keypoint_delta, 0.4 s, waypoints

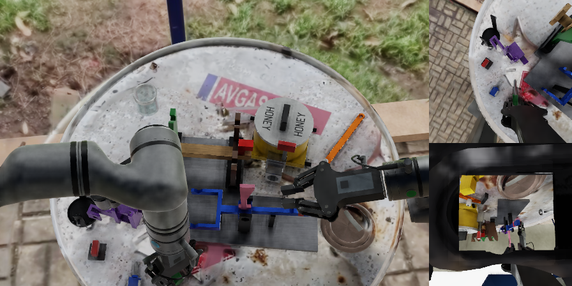R 113 720 332, -94 34 -1, 0 -3 -100, 16. L -61 830 244, 0 100 -10, 83 5 56, 29. Camera 846, 0 86 51, 100 0 0

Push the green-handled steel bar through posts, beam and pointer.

R500499500501501505500501496 L500500500477499484525502517
